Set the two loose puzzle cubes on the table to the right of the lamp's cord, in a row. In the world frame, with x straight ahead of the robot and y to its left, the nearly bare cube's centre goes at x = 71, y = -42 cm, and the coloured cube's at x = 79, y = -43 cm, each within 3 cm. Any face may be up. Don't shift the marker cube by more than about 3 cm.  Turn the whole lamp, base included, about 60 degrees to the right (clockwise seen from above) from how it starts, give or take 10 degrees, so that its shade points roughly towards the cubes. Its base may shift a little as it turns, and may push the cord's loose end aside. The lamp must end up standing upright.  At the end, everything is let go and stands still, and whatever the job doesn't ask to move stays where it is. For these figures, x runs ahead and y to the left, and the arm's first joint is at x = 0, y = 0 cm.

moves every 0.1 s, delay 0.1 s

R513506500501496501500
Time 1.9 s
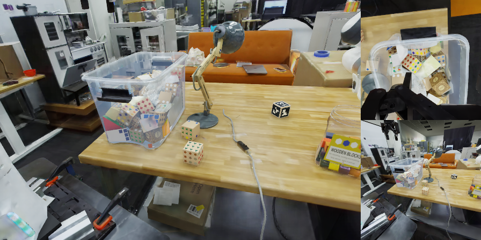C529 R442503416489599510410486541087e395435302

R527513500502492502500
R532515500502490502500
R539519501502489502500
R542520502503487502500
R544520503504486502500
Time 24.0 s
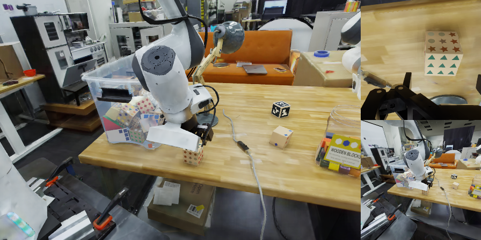C529 R506600390520588543409500542087e440448349

R502503501
R502503501
R502503501
R502503501
R502503501
R502503501
R502503501
R502503501
R502503501
R501503500
R501502500
hold
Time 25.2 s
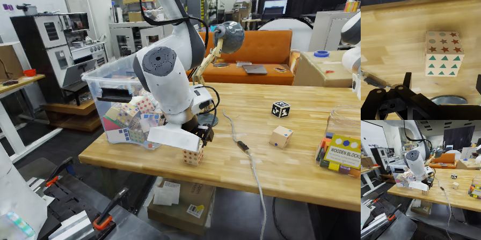C529 R506601390520588543409500542087e441448349

hold
hold
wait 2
R499512500500498500500
R499524501
R499534502500498500500
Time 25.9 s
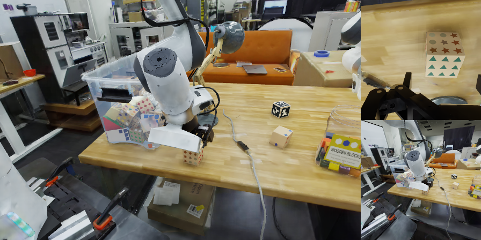C529 R506602390519588543409500541087e442449350

R500540502
R502537502
R503532503
R504521503
R504512502
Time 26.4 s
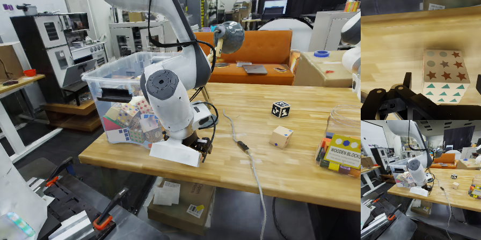C529 R505614390518589543408500539087e447456355

R503505502500500499460
R502501502500500499460e496502508
R501500501501501499460e495501507
R500500501501501500460
R499501501501501500460
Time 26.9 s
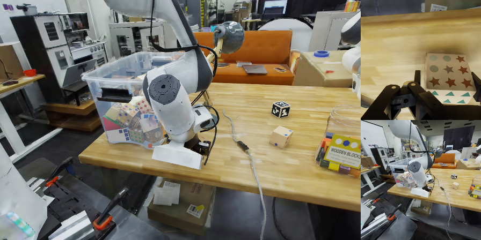C529 R506616391519588543408501539061e448458358

R498501499500501501460
R498488499500501501460
R498476499500501501460
R498460499
R498446498
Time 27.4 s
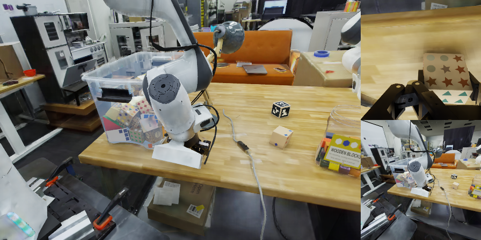C529 R507614391519588543408500539057e446456357

R496440498
R493439498
R490454497
R489469496
R489482494
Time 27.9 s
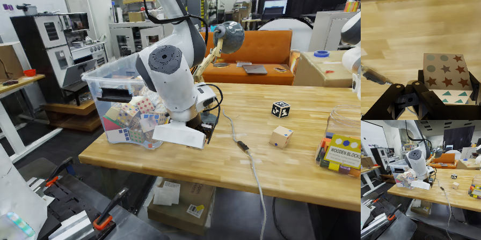C529 R508600392519588543408501540056e440449351

R491490494
R493492495
R496492497
R498492498
R500494499
